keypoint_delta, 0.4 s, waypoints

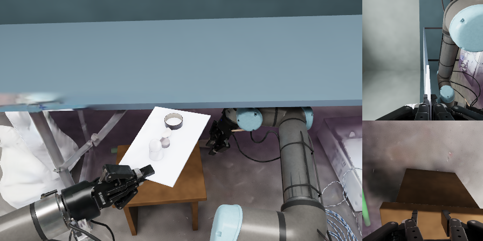R 84 888 752, -45 89 -9, 18 0 -98, 40. L -87 509 369, 88 0 48, 0 100 0, 5. Camera 1233, -2 70 72, 100 3 0

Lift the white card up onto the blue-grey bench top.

R500500500501500496499500505 L514491629462495550462505551
